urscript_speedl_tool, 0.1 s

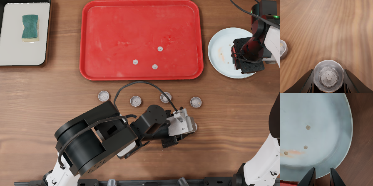R 299 848 357, -8 100 4, 17 6 -98, 17. L 148 900 171, 87 47 16, 19 -1 -98, 35. Camera 913, 0 95 30, 100 0 0

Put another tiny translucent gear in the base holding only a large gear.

speedl(in_tool([0.032, -0.031, 0.025, -0.03, 0.06, 0.01]), a=5) # right
rq_move(210) # right
speedl(in_tool([0.000, 0.000, 0.000, 0.00, 0.00, 0.00]), a=5) # left
rq_move(176) # left
